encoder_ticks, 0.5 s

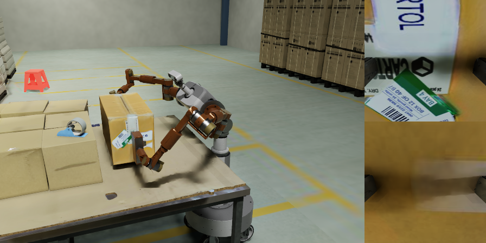R joints 45 17 -5 -108 6 -33 -12, 707 -204 186, 7 100 0, 0 0 100, 84. L joints 106 -30 -100 -90 -42 -75 56, 735 292 182, -4 -100 -1, -1 1 -100, 84. Base. Camera 1110 1933 901, -36 -87 -34, -93 38 0
2564,2243,1986,822,2120,1668,1916,84,3251,1703,909,1023,1572,1193,2682,84,0,0,2048

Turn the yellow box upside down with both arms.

2581,2234,1983,798,2119,1677,1931,84,3225,1712,915,1005,1583,1198,2675,83,0,0,2051
